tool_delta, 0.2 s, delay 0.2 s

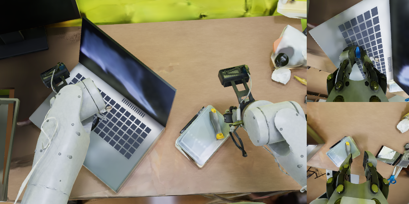R 215 955 306, -12 91 39, 97 2 25, 33. L -202 1008 336, -17 95 28, 85 0 53, 13. Camera 1085, 0 94 33, 100 0 0

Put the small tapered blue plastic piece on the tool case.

R515562470500505496501 L473515469492501522487
